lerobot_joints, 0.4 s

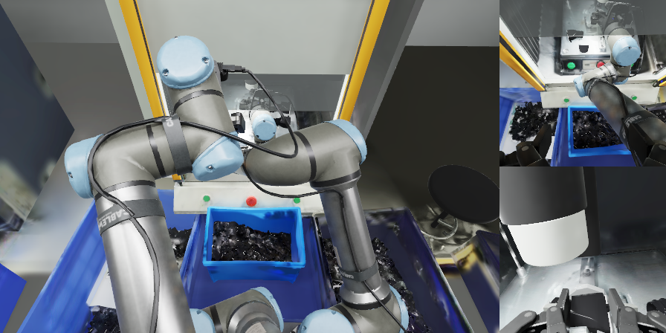R joints -66 -136 -89 23 73 15, 871 -3 63, 94 7 -34, 3 -99 -13, 49. L joints -68 -56 -104 -84 80 20, 381 104 345, 48 -3 -88, -3 -100 2, 87. Camera -139 20 844, 64 0 -77, 0 -100 1
{"right_j1.pos": -66.1, "right_j2.pos": -136.2, "right_j3.pos": -89.0, "right_j4.pos": 23.2, "right_j5.pos": 73.2, "right_j6.pos": 14.6, "right_grip.pos": 56, "left_j1.pos": -68.3, "left_j2.pos": -56.4, "left_j3.pos": -103.8, "left_j4.pos": -84.4, "left_j5.pos": 79.7, "left_j6.pos": 20.2, "left_grip.pos": 99}

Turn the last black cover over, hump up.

{"right_j1.pos": -65.3, "right_j2.pos": -136.2, "right_j3.pos": -90.1, "right_j4.pos": 27.6, "right_j5.pos": 71.9, "right_j6.pos": 13.8, "right_grip.pos": 56, "left_j1.pos": -68.3, "left_j2.pos": -56.4, "left_j3.pos": -103.8, "left_j4.pos": -84.4, "left_j5.pos": 79.7, "left_j6.pos": 20.2, "left_grip.pos": 99}
